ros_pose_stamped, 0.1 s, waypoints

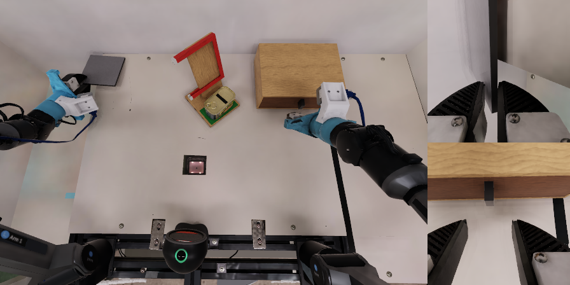R 370 -284 63, 57 -1 -82, -1 -100 1, 48. L 516 415 19, 88 -7 -47, -47 3 -88, 14. Camera 142 -26 585, 28 1 -96, 0 -100 -1
right_pose: {position: {x: 0.3700, y: -0.2835, z: 0.0633}, orientation: {x: 0.954, y: -0.004, z: 0.299, w: 0.004}}
right_gripper: {position: 0.0477}
left_pose: {position: {x: 0.5164, y: 0.4154, z: 0.0191}, orientation: {x: -0.585, y: 0.628, z: -0.379, w: 0.345}}
left_gripper: {position: 0.0136}

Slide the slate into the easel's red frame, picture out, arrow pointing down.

right_pose: {position: {x: 0.3699, y: -0.2837, z: 0.0637}, orientation: {x: 0.953, y: -0.004, z: 0.303, w: 0.001}}
right_gripper: {position: 0.0480}
left_pose: {position: {x: 0.5158, y: 0.4166, z: 0.0704}, orientation: {x: -0.587, y: 0.626, z: -0.377, w: 0.348}}
left_gripper: {position: 0.0000}
